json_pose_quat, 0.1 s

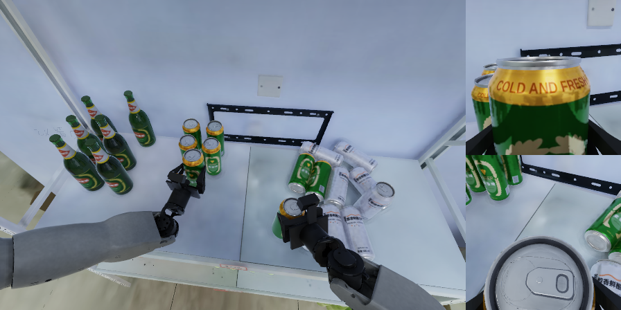R 437 -54 169, 77 39 -51, 45 -89 0, 66. L 564 256 145, 98 -17 12, -17 -99 -2, 67. Base. Head 8 52. Camera 149 68 767, 61 9 -79, 15 -99 0
{"right": {"position": [0.437, -0.054, 0.169], "rotation": [0.118, -0.844, -0.202, -0.483], "gripper": 0.066}, "left": {"position": [0.564, 0.256, 0.145], "rotation": [0.058, 0.661, -0.064, 0.746], "gripper": 0.067}, "base": [0.000, 0.000, 0.000], "head": [0.140, 0.913]}

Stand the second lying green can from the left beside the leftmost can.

{"right": {"gripper": 0.025}, "left": {"position": [0.566, 0.289, 0.135], "rotation": [0.046, 0.634, -0.057, 0.770], "gripper": 0.026}, "head": [0.140, 0.915]}
